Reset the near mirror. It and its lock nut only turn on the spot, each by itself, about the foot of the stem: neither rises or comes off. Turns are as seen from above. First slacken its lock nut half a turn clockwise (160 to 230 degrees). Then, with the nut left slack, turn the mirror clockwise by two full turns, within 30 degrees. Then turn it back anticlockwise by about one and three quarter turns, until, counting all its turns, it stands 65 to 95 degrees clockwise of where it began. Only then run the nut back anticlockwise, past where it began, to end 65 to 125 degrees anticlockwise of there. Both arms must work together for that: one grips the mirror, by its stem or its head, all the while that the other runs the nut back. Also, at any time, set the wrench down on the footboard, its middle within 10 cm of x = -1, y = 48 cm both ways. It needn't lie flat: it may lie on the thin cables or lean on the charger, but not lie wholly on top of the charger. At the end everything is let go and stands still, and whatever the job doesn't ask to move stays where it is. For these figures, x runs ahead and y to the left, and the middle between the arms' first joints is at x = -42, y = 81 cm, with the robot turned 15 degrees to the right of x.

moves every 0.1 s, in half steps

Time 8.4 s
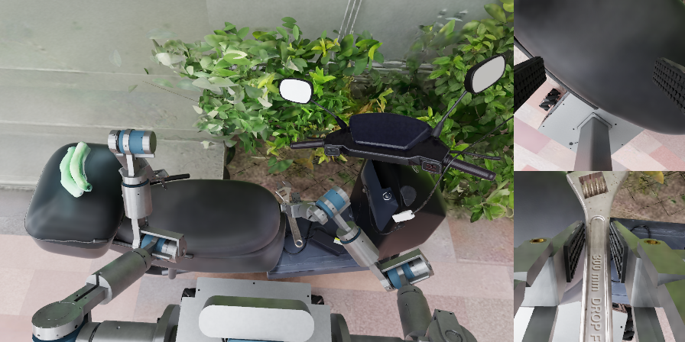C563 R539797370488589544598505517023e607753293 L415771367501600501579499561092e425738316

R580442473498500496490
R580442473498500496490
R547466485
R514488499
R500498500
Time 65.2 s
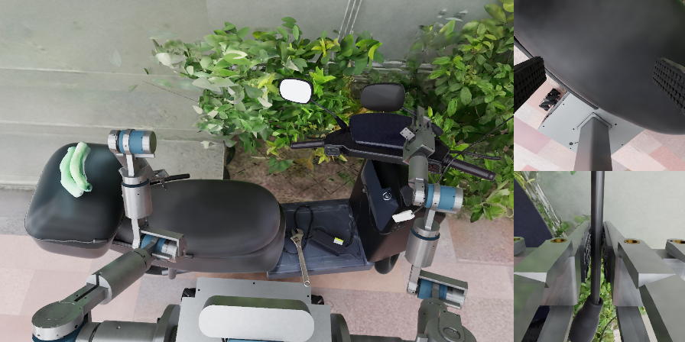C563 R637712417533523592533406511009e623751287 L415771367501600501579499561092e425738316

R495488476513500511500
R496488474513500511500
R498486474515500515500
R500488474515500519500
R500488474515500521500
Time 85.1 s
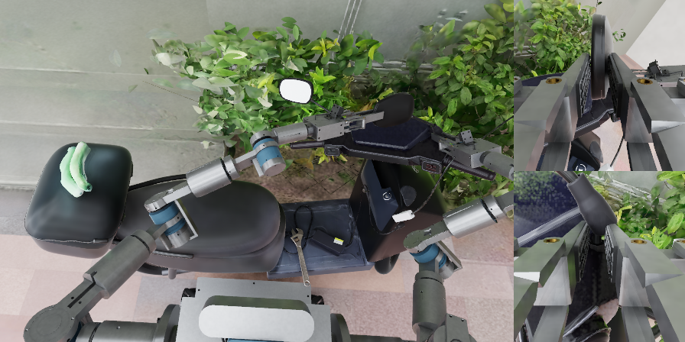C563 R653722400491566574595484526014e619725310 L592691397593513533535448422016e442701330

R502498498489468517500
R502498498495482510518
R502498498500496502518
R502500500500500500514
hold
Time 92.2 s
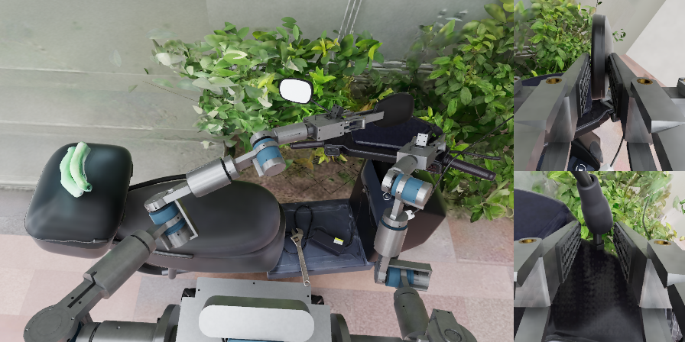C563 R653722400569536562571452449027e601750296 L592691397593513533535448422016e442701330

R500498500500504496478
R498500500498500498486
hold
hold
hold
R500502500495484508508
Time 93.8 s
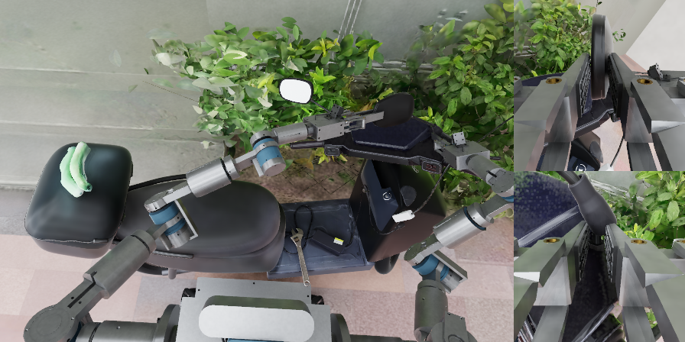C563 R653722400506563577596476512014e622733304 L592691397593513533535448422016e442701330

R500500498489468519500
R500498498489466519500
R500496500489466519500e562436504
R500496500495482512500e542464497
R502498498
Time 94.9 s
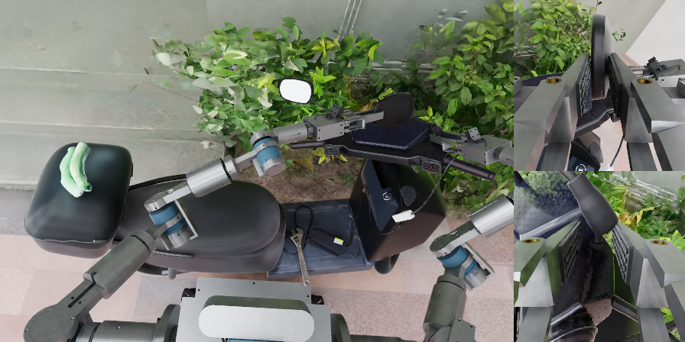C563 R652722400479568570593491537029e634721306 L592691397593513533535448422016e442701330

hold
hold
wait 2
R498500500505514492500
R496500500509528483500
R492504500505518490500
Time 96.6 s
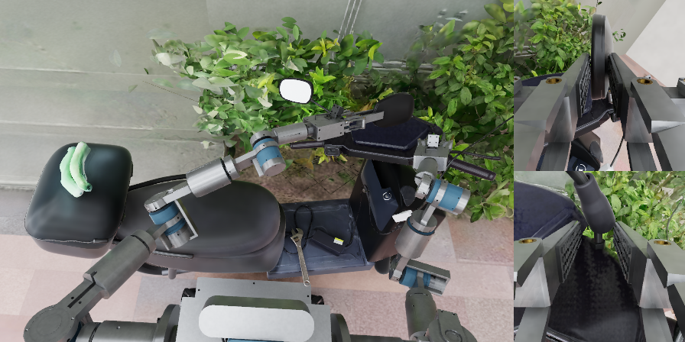C563 R653722400555545570582457464031e611747297 L592691397593513533535448422016e442701330

R500498500509532479500
R502498500509532481500
R502500500505518490478
R500500500502504496478
R500500500500500498486
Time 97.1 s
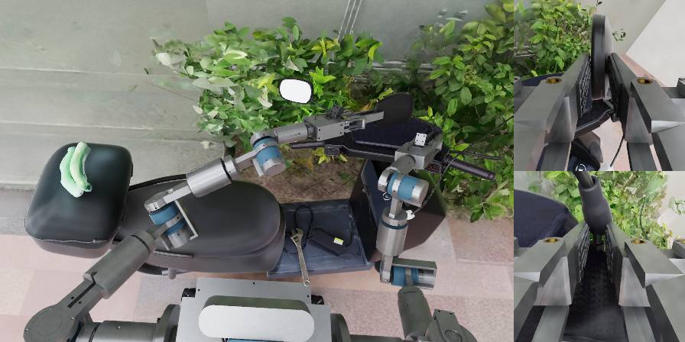C563 R653722400570535562570451448014e605749296 L592691397593513533535448422016e442701330

hold
hold
hold
R498502500495486508508
R498502500491470517500
R498500500491466521500
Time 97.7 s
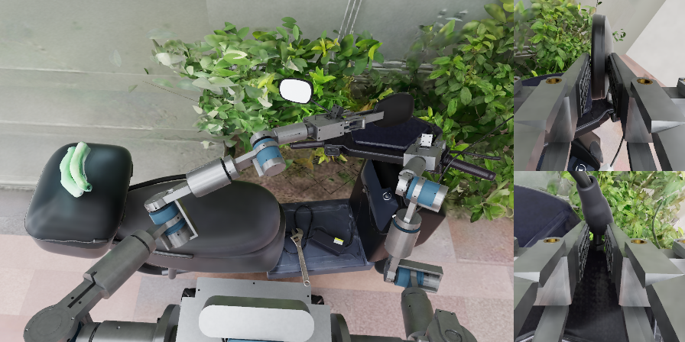C563 R653722400559543569579454460014e608748297 L592691397593513533535448422016e442701330

R500502500489466519500
R500500500489466519500
R498500500491466521500
R500500500491468521500
R500500498489468519500
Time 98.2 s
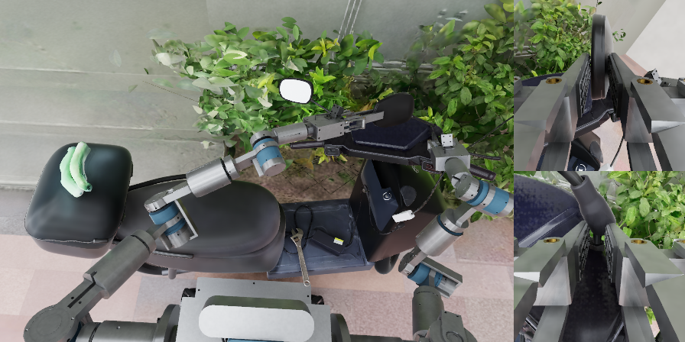C563 R653722400527557578594467492014e619741299 L592691397593513533535448422016e442701330

R500500498489466519500
R500498500489466519500
R500498500489466519500
R500496498491466519500
R500498498491468521500
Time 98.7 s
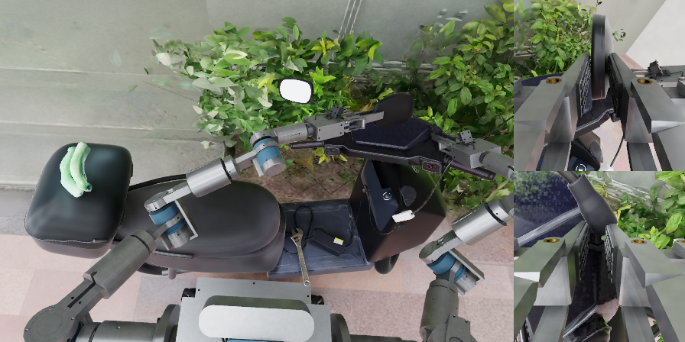C563 R653722400492566574595483525014e630728304 L592691397593513533535448422016e442701330

R500500498489468521500
R500496500493482510500
R502496500
Re510502493
Re510502493
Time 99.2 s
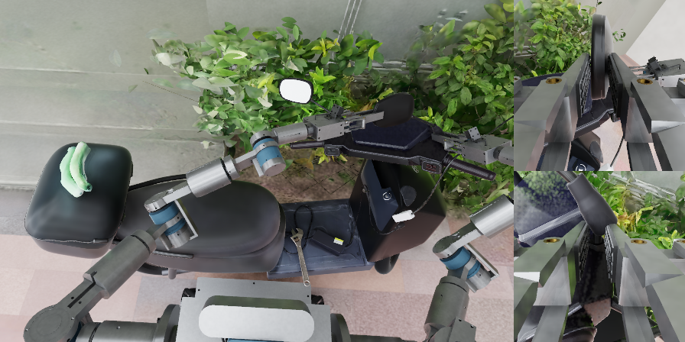C563 R652722400480569570593490536014e636721305 L592691397593513533535448422016e442701330

hold
hold
R500500500500498500514 L500500500500500500490
R500500500500498502510
R501490492502504500515
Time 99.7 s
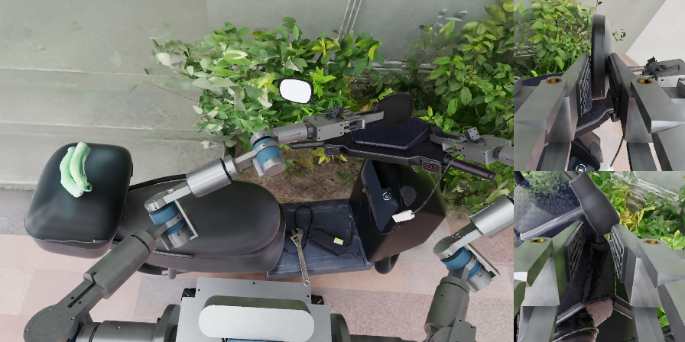C563 R652722399479569570593491537024e636721305 L592691397593513533535448422016e442701330

R501480486504508496509
R501476486504508494507
R501484488502506496500
R492484499509502491513e505518486 L500500500500500500539
R484482505515498485513e501534480 L500500500500500500539
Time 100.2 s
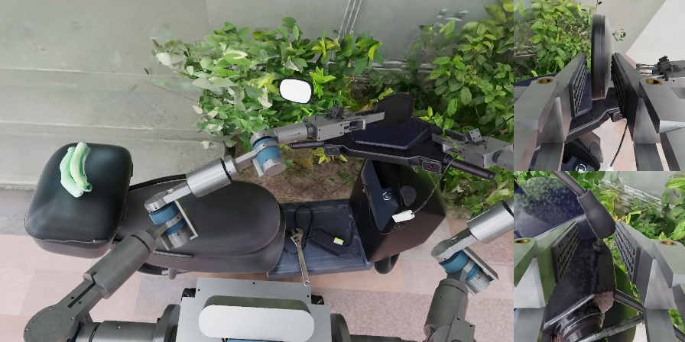C563 R651717397487565575593483531038e635725303 L592691397593513533535448422033e442701330

R482486505515496483509 L500500500500500500531
R482484507517498485500 L500500500500500500512
R480482507517498483500
R480484507515496483500
R481488511517496479500 L492498497
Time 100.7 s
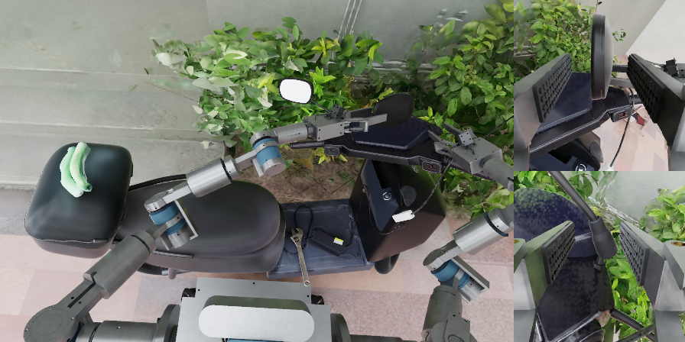C563 R648712399496554584589463528042e632734298 L592690396594513533535448422053e442701330

R479492515518496471500 L482498493
R477494515516496469500 L478498495
R479492515516498469500 L476500496
R477492517516496469500e498540460 L478498493
R477494517516496469500e499540456 L478498493
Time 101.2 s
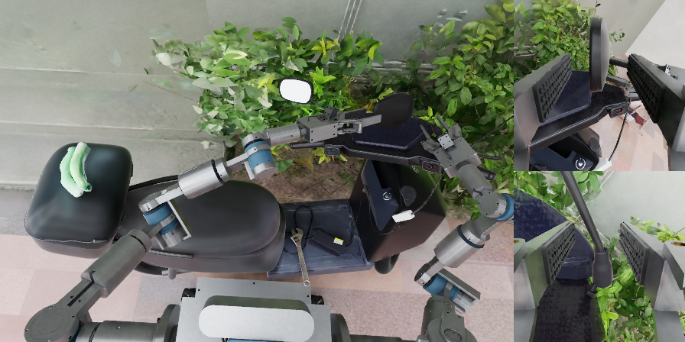C563 R641709403506539592573436522042e629744290 L587689394594513533534448422053e437705331

R479496515516496467500 L478498493e486524499
R479494515518496467500 L476500494e486524499
R479494515518498469500 L478500493
R477494517516498469500 L478498493
R487500517509498483488 L478498493
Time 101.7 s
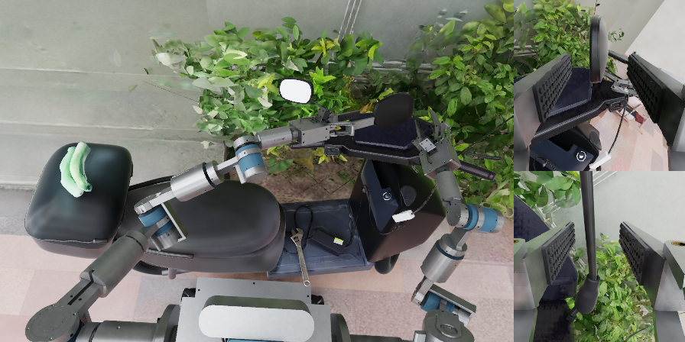C563 R637706407513522597551415512041e627753280 L581689392594513533534448422053e432709331

R497506514502498496488 L476498494
R504498500505502510475 L478498493
R507490484509504521484 L480498495
R505492486509504515491 L486500497
R509494487509504515500 L486500497
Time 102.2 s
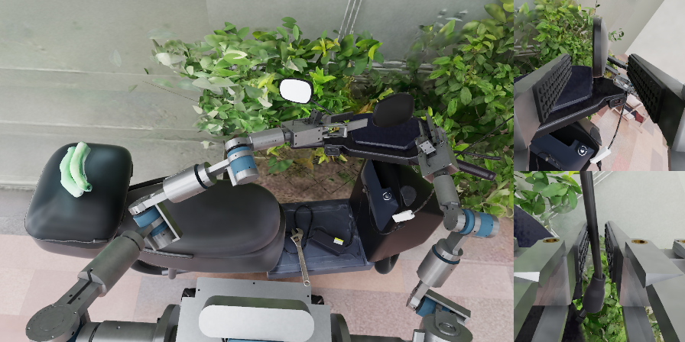C563 R637706406513518597560420506014e624756277 L576688390594513533534448422053e428712332

R513488483509504523500 L482498495
R509490487507502518500 L486498497
R511488489509504519500 L486500495
R517486485512506529500 L482498493
R513490489507504520500e496504494 L486500497
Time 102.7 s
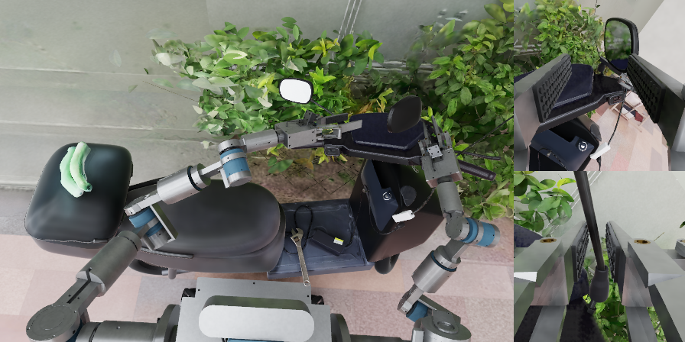C563 R639704402514514598575434499016e618759274 L572688389594513533534448422053e425714332

R514490493507504520500e496502496 L494500500
R517488491510506529500
R519488489510506535500
R521488491510506533500
R520490495510506533500
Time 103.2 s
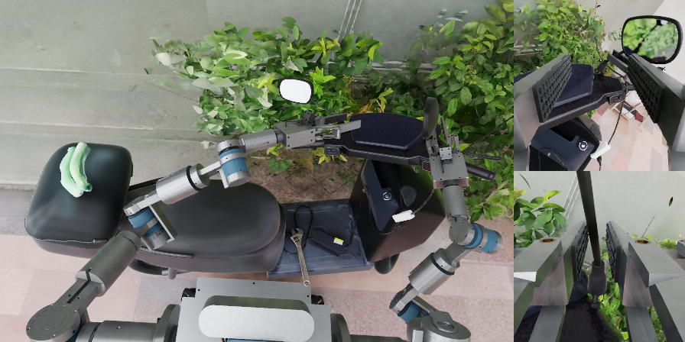C563 R644702399516510598590457490017e613760275 L572688389594513533535448422053e424714332

R518492497508508536500
R518494499508508536500
R518494503508506534500e477496517
R518496505508506534500e481492519
R518496505506506532500
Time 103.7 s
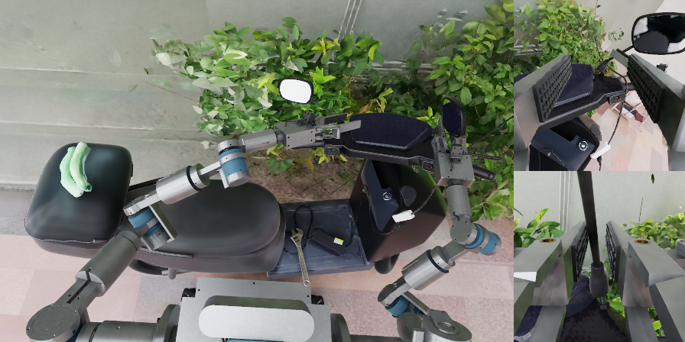C563 R648700399520509598597488481017e605759280 L572688389594513533535448422053e424714332

R510498503503504520500
R510496505503504516500
R512498507503504520500
R512498507503504520500
R508498505503504514500
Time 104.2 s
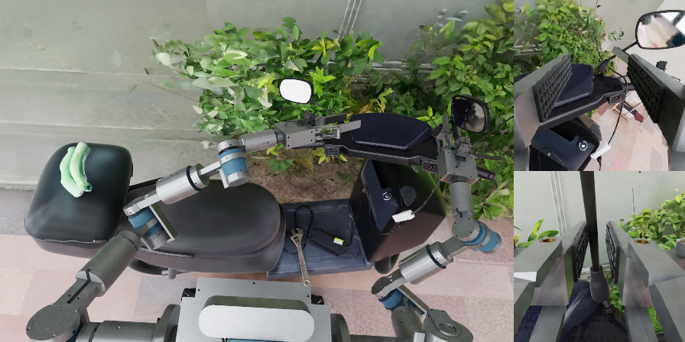C563 R651699400523510597597505477016e601757285 L572688389594513533535448422053e424714332

R506498506503504512500
R506498508501504514500e497492512
R508498507501504514500e499492514
R506498508501504512500
R506500508503504512500
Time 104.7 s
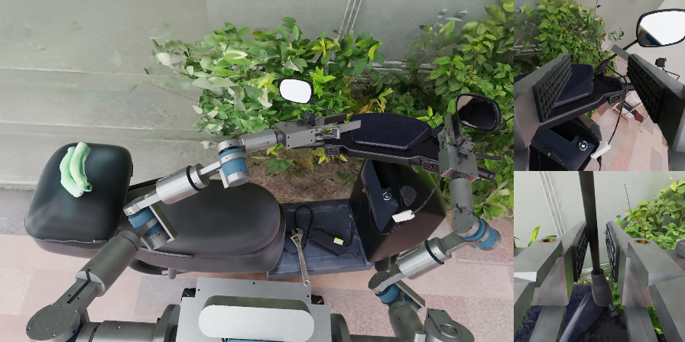C563 R653699401525512596595517473016e599755288 L572688389594513533535448422053e424714332

R502500506502502508500
R502500504500502506491
R504500506500502506491
R504500506500502506494
R504498506
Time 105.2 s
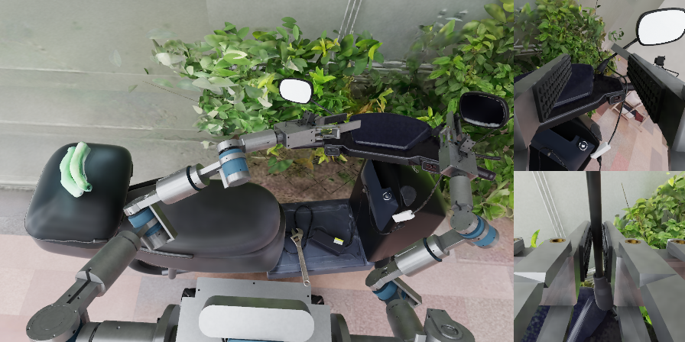C563 R654699402527512596593522471009e597754290 L572688389594513533535448422053e424714332

R502500506500502506500
R502500506500502508500
R502500506500502506500e508496503
R504500506500502506500e510498501
R502500506500502506500
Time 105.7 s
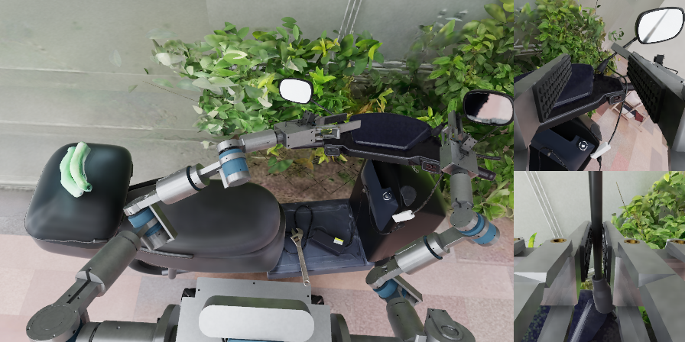C563 R655699403529514595591526469009e597753292 L572688389594513533535448422053e424714332

R502500506500502506500
R502500506500502506500
R502500506500500506500
R500500506
R500498504
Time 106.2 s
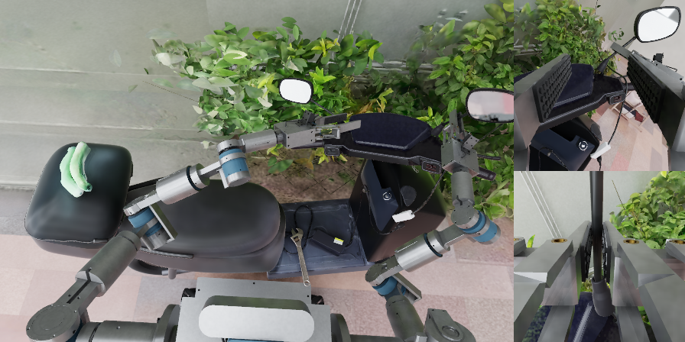C563 R656699404530515594590529467008e596751293 L572688389594513533535448422053e424714332

hold
hold
hold
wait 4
R498500502500500502532
R498500502500500502532
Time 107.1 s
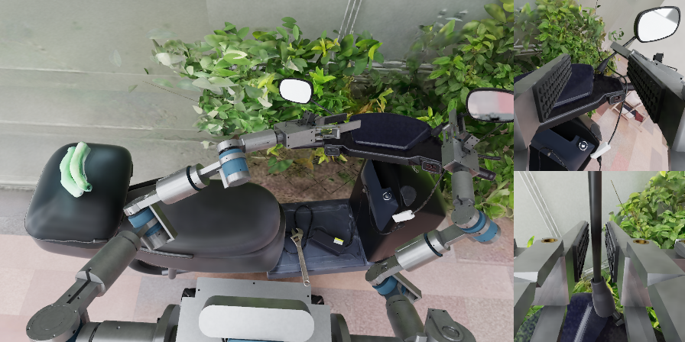C563 R657699404530515594589530467024e596751293 L572688389594513533535448422053e424714332

R498500502500500500524
R498500502500500500507
hold
hold
hold
R492482474500500500521
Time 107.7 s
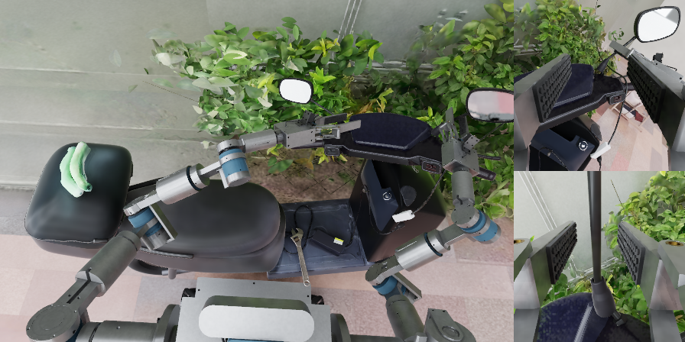C563 R656698403530515594589531467042e597751294 L572688389594513533535448422053e424714332

R483464449500500500521
R480454435500500500515
R478450429
R487470457
R497490488e512502497
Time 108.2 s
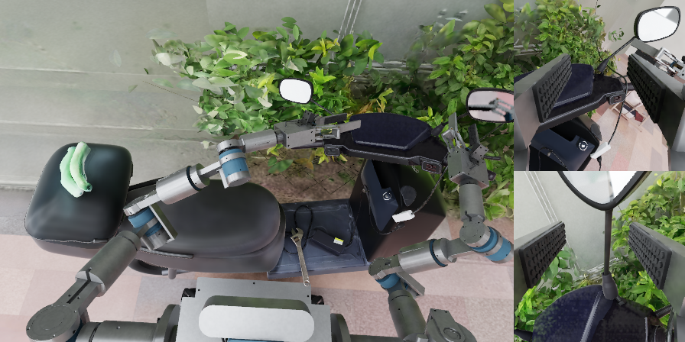C563 R652688390530515594589531467059e598748297 L572688389594513533535448422053e424714332

Re510504493
hold
hold
hold
hold
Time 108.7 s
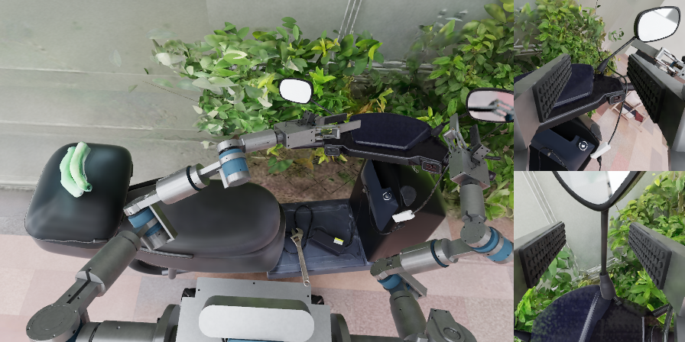C563 R652688390530515594589531467059e600748297 L572688389594513533535448422053e424714332

hold
hold
hold
hold
hold
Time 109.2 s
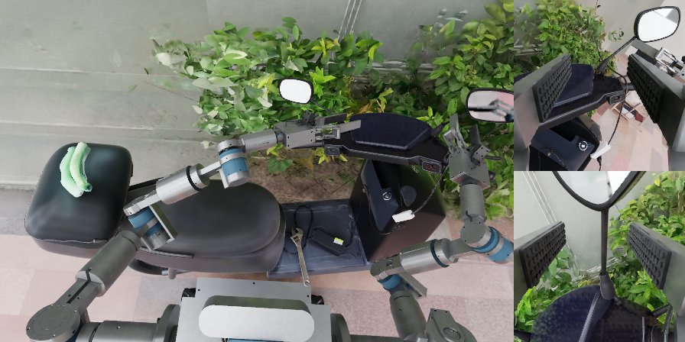C563 R652688390530515594589531467059e600748297 L572688389594513533535448422053e424714332

hold
hold
hold
hold
hold
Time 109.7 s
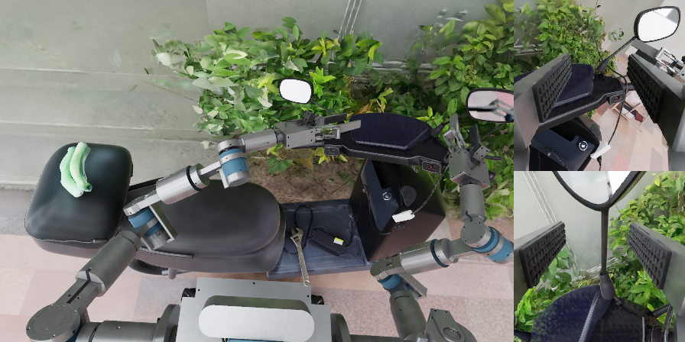C563 R652688390530515594589531467059e600748297 L572688389594513533535448422053e424714332

done
